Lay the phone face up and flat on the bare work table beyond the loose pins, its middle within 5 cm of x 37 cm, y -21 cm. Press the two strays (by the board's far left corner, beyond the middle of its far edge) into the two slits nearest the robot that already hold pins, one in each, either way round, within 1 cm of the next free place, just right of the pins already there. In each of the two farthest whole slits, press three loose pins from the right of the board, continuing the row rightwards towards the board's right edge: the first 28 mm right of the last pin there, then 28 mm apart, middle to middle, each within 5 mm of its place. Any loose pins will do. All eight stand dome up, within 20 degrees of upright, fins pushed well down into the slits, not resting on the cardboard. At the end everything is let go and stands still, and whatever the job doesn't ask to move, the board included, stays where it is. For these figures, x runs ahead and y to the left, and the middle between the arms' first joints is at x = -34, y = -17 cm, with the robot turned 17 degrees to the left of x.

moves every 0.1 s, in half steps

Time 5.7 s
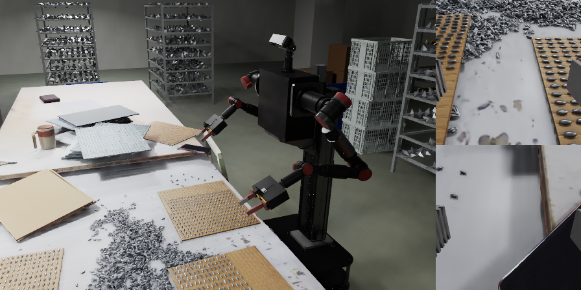C520 R474682781426561471463500593071e583664836 L526687588415541469465498594070e657669635

R511506493522506499500
R523514479542512501500 L502506501
R521510472546514502500 L502506501
R520508475549516501500 L502504501
R520506475549516501500
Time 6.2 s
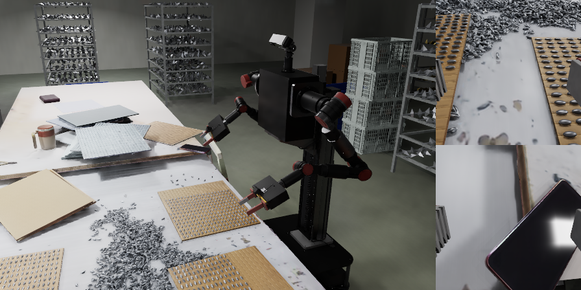C520 R479685779425565507476462589071e583672811 L526687589414541469465497594070e657669635

R518506475549514501500
R517506476549514499500
R517506476549514499500
R517506476549512501500
R509502482527506501500e485502467 Le500500500
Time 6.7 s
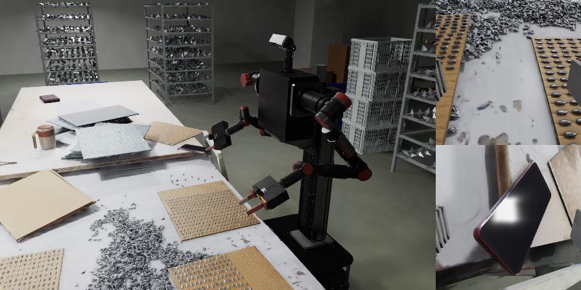C520 R483688776428554544485427566071e582672789 L526687589414541469465497594070e657669635

R508500484528508500500
R513508483543512499500
R515510478549512501500
R511514483551514502500
R507518486551514502500
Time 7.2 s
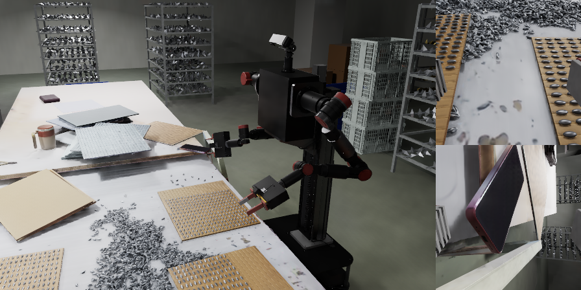C520 R486691775436529571492406532071e575672779 L526687589414541469465497594070e657669635

R501526492549514501500
R497534497547512500500
R486534510525506501500
R477532521
R486518510
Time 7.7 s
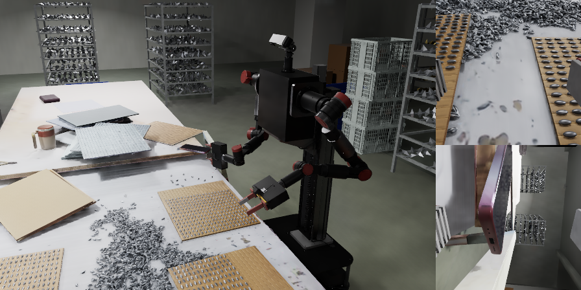C520 R484699778441509580495400508071e564673774 L526687589414541469465497594070e657669635

R496504499
R498498493
R499500491
R499500491
R498498493
R500500496
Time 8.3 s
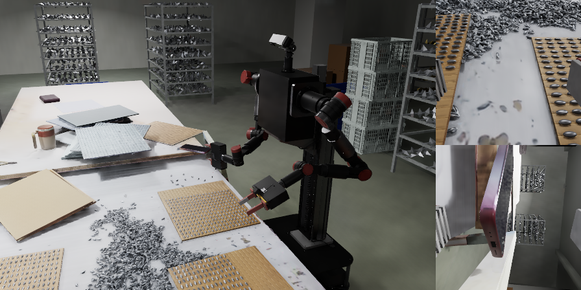C520 R484699778441509580495400508071e563673775 L526687589414541469465497594070e657669635

hold
hold
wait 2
R491500512
R483500524
R480498527
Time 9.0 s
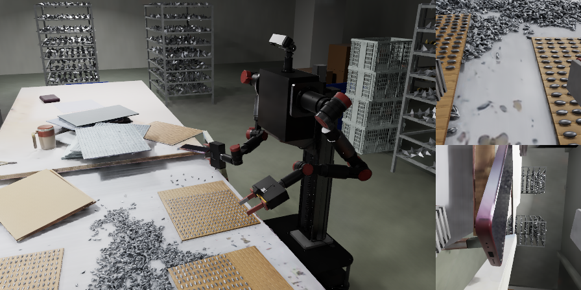C520 R481699780441510580495400508071e563674776 L526687589414541469465497594070e657669635

R479500528
R481500527
R485500524
R490502516
R494502511
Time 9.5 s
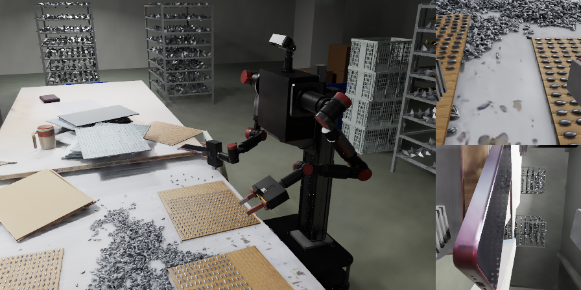C520 R477699785441509580495400508071e562675780 L526687589414541469465497594070e657669635

R497500503
hold
hold
hold
R499500502501500498460
R499500502501500498460
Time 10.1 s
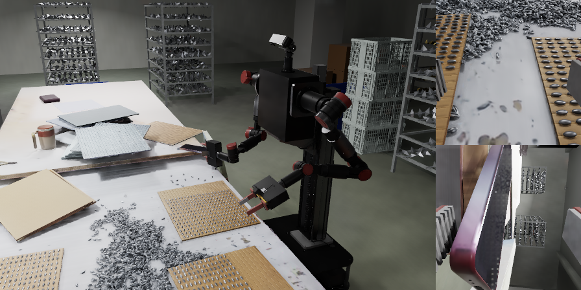C520 R477699786441510580494400508055e562676780 L526687589414541469465497594070e657669635

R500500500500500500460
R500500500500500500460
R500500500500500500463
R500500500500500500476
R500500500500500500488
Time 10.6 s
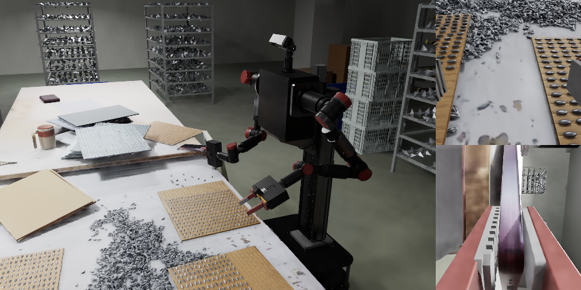C520 R477700786441510580494401508012e562675780 L526687589414541469465497594070e657669635

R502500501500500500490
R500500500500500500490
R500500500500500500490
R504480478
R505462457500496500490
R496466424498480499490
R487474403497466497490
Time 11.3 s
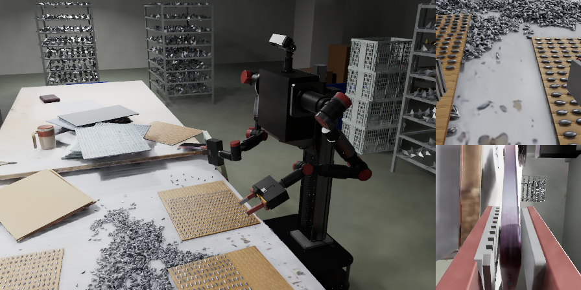C520 R476694775434511574492401508007e563674777 L526687589414541469465497594070e657669635

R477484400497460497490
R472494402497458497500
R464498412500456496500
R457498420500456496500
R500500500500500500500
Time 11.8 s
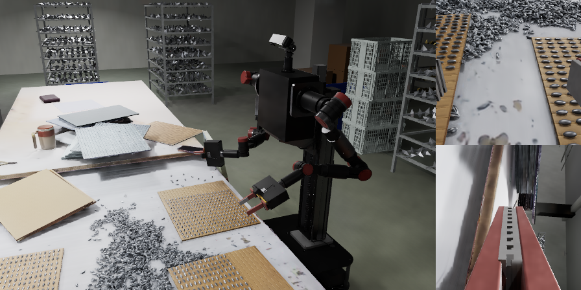C520 R469692754413514548487401506000e566675780 L526687589414541469465497594070e657669635

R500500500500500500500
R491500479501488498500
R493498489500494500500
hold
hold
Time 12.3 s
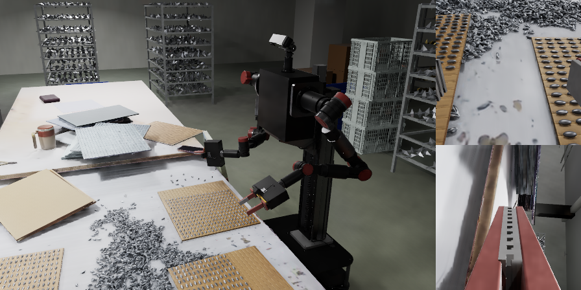C520 R468692752412514545487401505000e565674779 L526687589414541469465497594070e657669635

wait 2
R501508520500520500540
R504514540499540502540
R504512542499548502540
R503510539499552502540
R502508535499554502536
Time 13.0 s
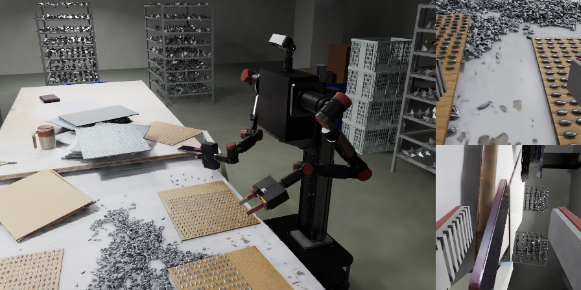C520 R470696763436513576491401510050e552669765 L526687589414541469465497594070e657669635

R502508535500552500524
R503510537500552500512
R502510541501554503500
R495508543501538503500
R490506545500520500500
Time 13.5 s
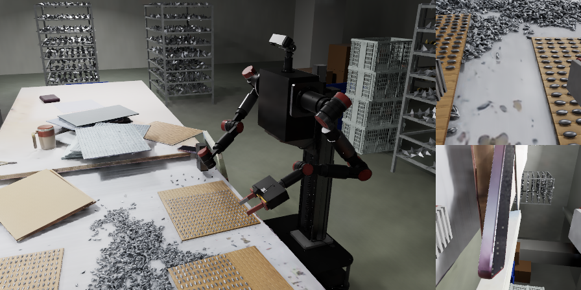C520 R470699773471513595497401513068e526655752 L526687589414541469465497594070e657669635

R495506530500508500500
R498502510
hold
hold
hold
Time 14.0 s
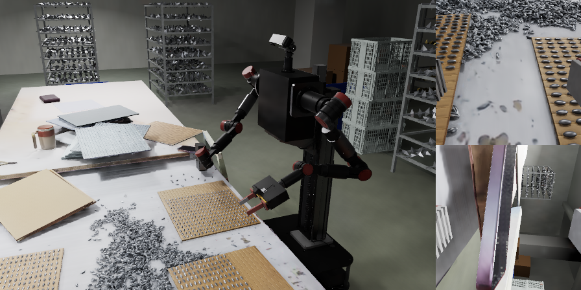C520 R469700776474513596497401513068e525656754 L526687589414541469465497594070e657669635

hold
R496500516
R493500530
R492502538
R490502539
R491502535
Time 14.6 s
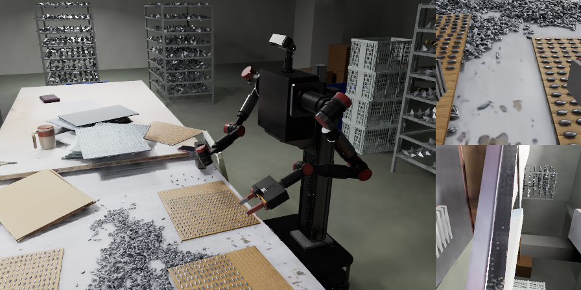C520 R468700783474514596496401514068e529662760 L526687589414541469465497594070e657669635

R493500530
R495500519
R498500512
R499500504
hold
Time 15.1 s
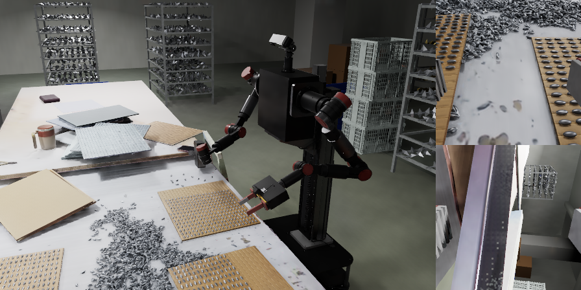C520 R467700787474514596497401514068e530665763 L526687589414541469465497594070e657669635

hold
hold
R500500500500500500460
R500500500500500500460
R500500500500500500460
R499500502500500500460
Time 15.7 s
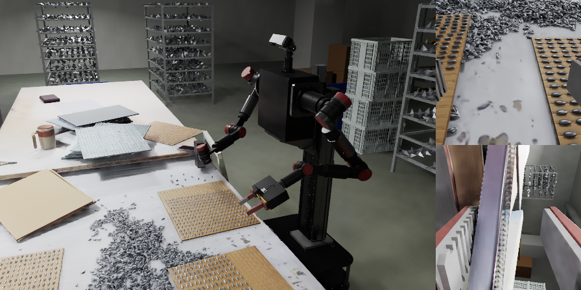C520 R467700787474514596497401514029e530665763 L526687589414541469465497594070e657669635

R500500500500500500465
R500500500500500500478
R500500500500500500490
R500500500500500500490
R500500500500500500490
R500482477500498500490
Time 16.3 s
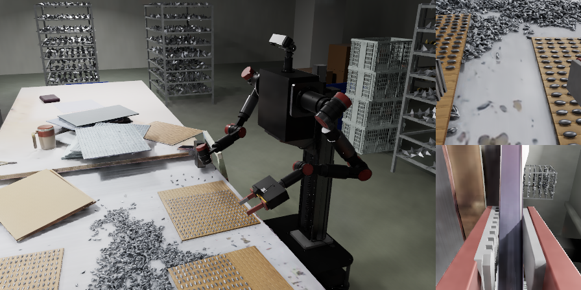C520 R467700787474514596496401513012e531665763 L526687589414541469465497594070e657669635

R500462455500494500490
R494464430498476499490
R488476412498462499490
R488490412498456499490
R485494420498456499490
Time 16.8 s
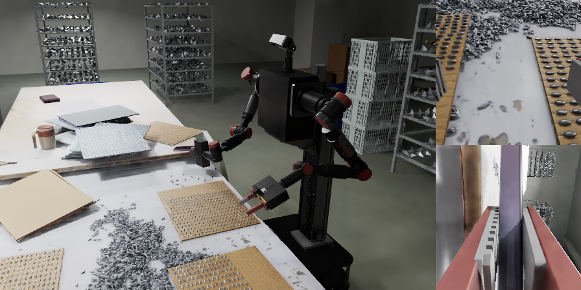C520 R464693768449515585491401513012e540666760 L526687589414541469465497594070e657669635

R481498429499456497490
R478498432499456497490
R476500438498456499490
R471498440498456499490
R466500447498456499490
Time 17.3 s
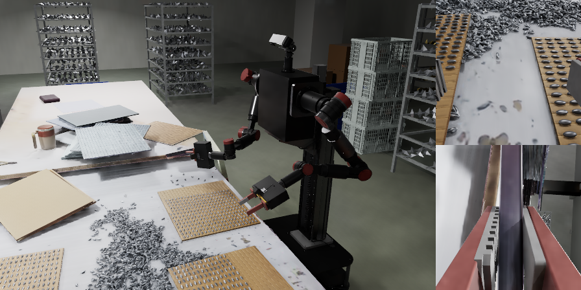C520 R457693750419518556485402509012e551671768 L526687589414541469465497594070e657669635

R463500450498456499490
R459502455499456497490
R456502456498456499490
R455502460498458499490
R452502461499456497490
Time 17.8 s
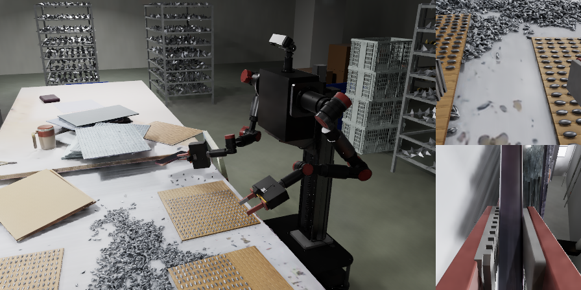C520 R445693737404520519480402503012e553677783 L526687589414541469465497594070e657669635

R449506464496456499490e470518574
R449508466496458499490e461514577
R445512471488468487490
R442512472479478477490
R438516473472482471490
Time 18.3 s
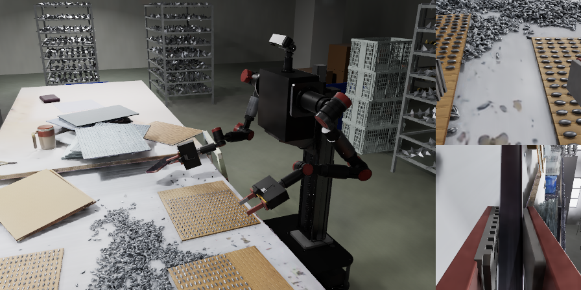C520 R431697728406532486467406506012e543678796 L526687589414541469465497594070e657669635

R434518476471484470490
R427524477472484471490
R423532478472484471490
R433536484479488477490
R449540488484492486490
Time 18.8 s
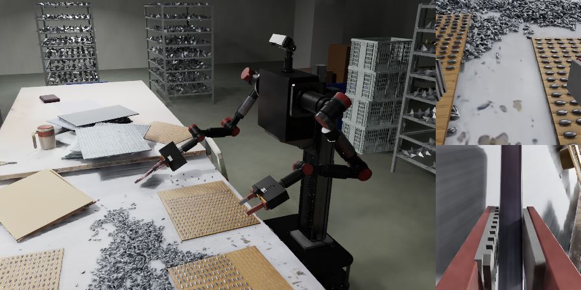C520 R414706723419549466443420520012e523674801 L526687589414541469465497594070e657669635

R473536492492496493490
R491528497
R498514499
hold
hold
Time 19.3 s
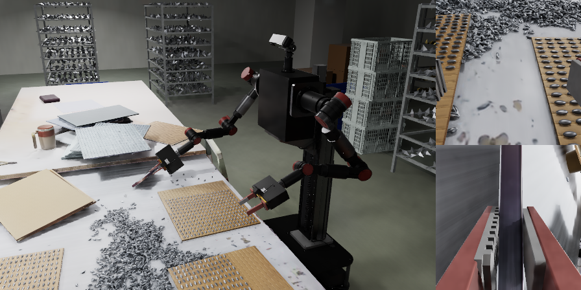C520 R411710722420548463443420519012e520673801 L526687589414541469465497594070e657669635

hold
R502502501509498499540
R502504501517496500540
R502502501523492500540
R502500501525492501539
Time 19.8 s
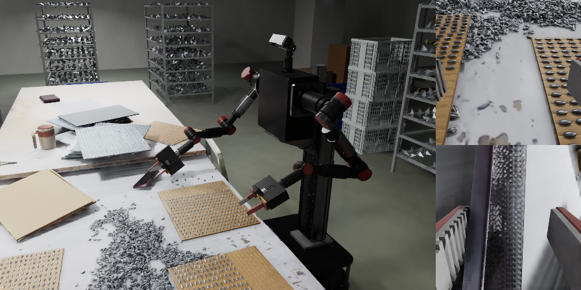C520 R412712723422554468441420508049e517672800 L526687589414541469465497594070e657669635

R502500501525492501527
R502502501525490501515
R500500500523492500500
R502502501522492499500
R503500499517492500500
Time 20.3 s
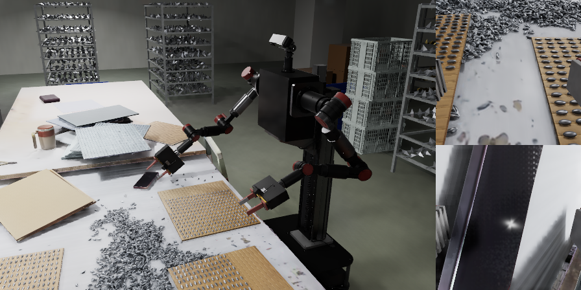C520 R412712723424560474441420486070e513670799 L526687589414541469465497594070e657669635

R502500501515496501500
R506498500508498501500
R510498502
R519500507
R524500509
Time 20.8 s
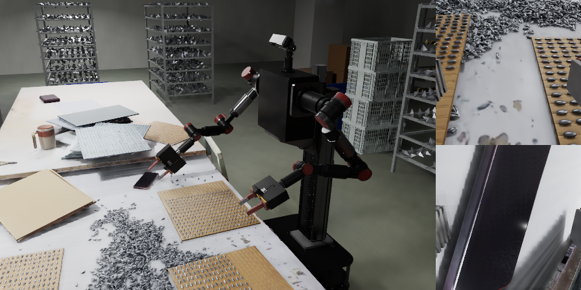C520 R416712723425561475441421482070e514670799 L526687589414541469465497594070e657669635

R528500510
R532498512
R519500507
R506502502
hold
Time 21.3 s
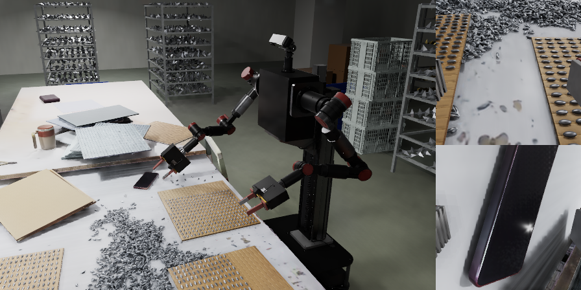C520 R421712725425561475442421481070e517672801 L526687589414541469465497594070e657669635

hold
R510484502501506492460
R520468503500512483460
R523468500498522470467
R526478499500528460479
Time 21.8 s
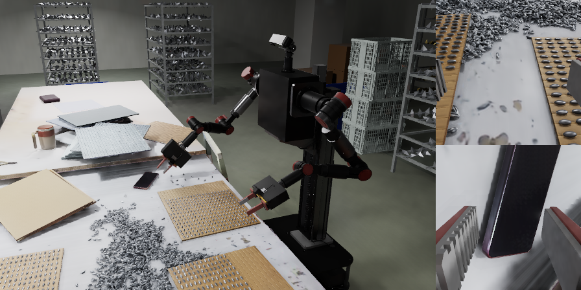C520 R424707727434574486427432489034e514669794 L526687589414541469465497594070e657669635

R528482493500530460491
R530488494500530460495
R529492491499530457500
R527496491499530457500
R527498491501530458500
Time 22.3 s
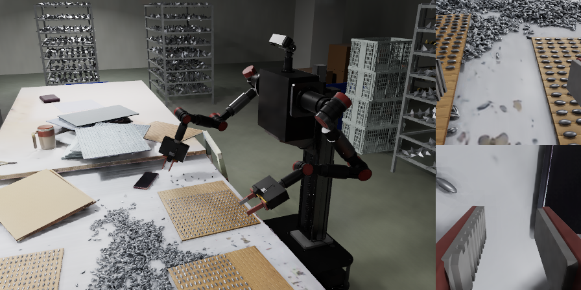C520 R432706726466594500407466515028e503656776 L526687589414541469465497594070e657669635

R527498491500530460500
R527500491498530459500
R524500492499530457500
R524500492498536470500
R523498489497542484500
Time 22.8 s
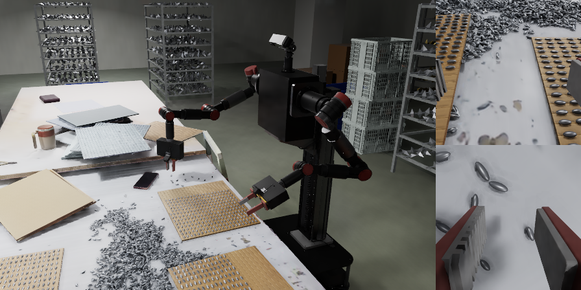C520 R439707724499600503411497546028e494640766 L526687589414541469465497594070e657669635

R524504492498546493500
R525504494501550498500
R528506493500550500500
R530510494500548500500
R530518498501548498500
